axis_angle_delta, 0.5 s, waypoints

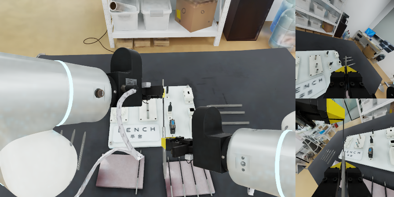R 434 -20 138, 49 64 -59, 41 -77 -49, 8. L 525 -7 217, 49 -65 -58, -42 -76 50, 2. Camera 182 24 592, 66 0 -75, -1 -100 -1

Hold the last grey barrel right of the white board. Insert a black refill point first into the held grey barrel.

right position: 0.0 0.0 0.0; rotation: 0.34 -0.40 -0.85 0.1; gripper: 0.0
left position: -3.6 0.0 -3.0; rotation: 0.68 0.61 -0.41 0.3; gripper: 0.0
